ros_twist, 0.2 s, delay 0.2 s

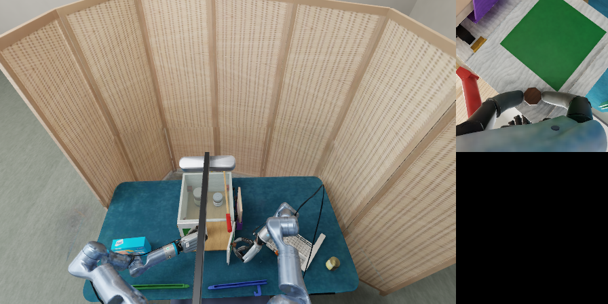R 329 -80 169, 52 79 -33, -73 21 -65, 21, tips 8 104 111, -1 122 141, -13 85 74, -31 81 76, -47 82 64. L 378 105 187, 78 0 -63, 4 -100 5, 35, tips -13 90 117, 2 120 147, 13 71 73, 29 75 69, 47 77 66. Camera -111 -37 1283, 69 -1 -73, 0 -100 1

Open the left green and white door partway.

right_twist: {linear: {x: -0.032, y: -0.039, z: 0.023}, angular: {x: 0.04, y: 0.08, z: -0.08}}
right_gripper: {position: 0.075}
right_thumb: {thumb_x: -0.001, thumb_y: -0.031, thumb_z: 0.040}
right_index: {index_x: 0.003, index_y: 0.049, index_z: 0.009}
right_middle: {middle_x: 0.000, middle_y: 0.000, middle_z: 0.000}
right_ring: {ring_x: 0.000, ring_y: 0.000, ring_z: 0.000}
right_little: {little_x: 0.000, little_y: 0.000, little_z: 0.000}
left_twist: {linear: {x: 0.036, y: 0.004, z: -0.031}, angular: {x: 0.02, y: 0.03, z: 0.01}}
left_gripper: {position: 0.009}
left_thumb: {thumb_x: -0.001, thumb_y: 0.011, thumb_z: -0.021}
left_index: {index_x: 0.002, index_y: -0.025, index_z: -0.008}
left_middle: {middle_x: 0.000, middle_y: 0.000, middle_z: 0.000}
left_ring: {ring_x: 0.000, ring_y: 0.000, ring_z: 0.000}
left_little: {little_x: 0.000, little_y: 0.000, little_z: 0.000}
